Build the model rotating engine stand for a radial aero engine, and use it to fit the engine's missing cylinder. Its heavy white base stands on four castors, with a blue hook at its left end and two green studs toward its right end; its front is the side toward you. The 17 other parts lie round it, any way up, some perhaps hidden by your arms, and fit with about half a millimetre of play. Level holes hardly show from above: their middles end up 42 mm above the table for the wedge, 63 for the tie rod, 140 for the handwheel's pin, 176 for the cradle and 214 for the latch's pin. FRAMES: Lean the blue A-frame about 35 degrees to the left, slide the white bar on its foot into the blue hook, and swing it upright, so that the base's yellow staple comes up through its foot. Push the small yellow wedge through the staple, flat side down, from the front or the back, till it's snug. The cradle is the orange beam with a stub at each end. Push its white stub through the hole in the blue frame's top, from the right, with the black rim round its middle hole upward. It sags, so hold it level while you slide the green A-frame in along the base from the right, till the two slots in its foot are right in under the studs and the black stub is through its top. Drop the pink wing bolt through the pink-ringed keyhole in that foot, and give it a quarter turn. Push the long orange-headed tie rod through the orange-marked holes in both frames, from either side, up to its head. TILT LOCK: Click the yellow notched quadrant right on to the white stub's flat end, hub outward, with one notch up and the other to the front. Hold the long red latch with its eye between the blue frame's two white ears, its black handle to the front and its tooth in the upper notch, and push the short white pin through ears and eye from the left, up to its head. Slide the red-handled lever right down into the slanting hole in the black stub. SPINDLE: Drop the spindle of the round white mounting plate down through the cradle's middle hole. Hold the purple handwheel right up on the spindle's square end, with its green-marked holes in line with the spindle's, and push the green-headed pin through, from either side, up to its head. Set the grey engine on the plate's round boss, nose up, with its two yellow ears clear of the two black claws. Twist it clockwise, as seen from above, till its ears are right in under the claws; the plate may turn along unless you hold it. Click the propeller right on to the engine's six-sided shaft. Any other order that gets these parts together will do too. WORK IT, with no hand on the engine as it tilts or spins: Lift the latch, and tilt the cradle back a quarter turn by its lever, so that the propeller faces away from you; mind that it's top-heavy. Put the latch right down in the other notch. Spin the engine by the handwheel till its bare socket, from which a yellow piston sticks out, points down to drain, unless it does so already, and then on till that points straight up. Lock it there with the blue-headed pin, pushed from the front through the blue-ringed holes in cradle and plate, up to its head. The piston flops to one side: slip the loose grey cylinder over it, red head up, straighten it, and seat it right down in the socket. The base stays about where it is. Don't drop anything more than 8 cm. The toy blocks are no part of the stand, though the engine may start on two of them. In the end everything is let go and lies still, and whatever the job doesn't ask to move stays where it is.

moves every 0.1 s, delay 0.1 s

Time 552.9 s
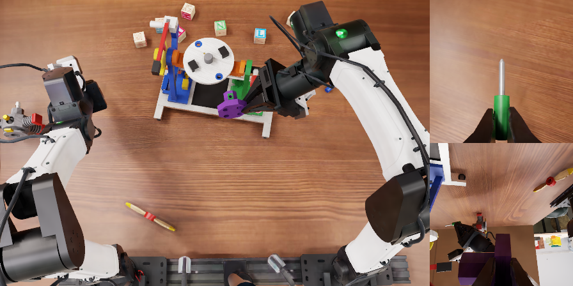C573 R514666320428568484513492401012 L421703349476566571594498534011

L500548487493495499490
L500542487494495500490
L500538487494496500490
L500537486494496499490
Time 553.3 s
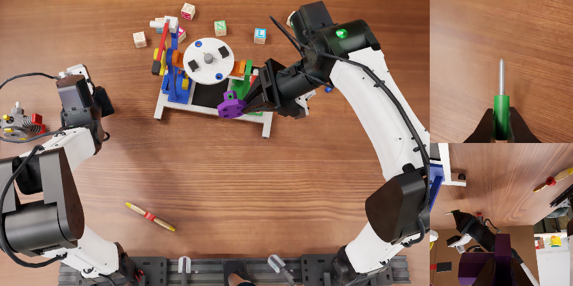C573 R514666320428568484513492401012 L421711349475567570594498535011

L500530486494496499490
L500525486494496499490
L499520487495496500490
L499519487495496500490
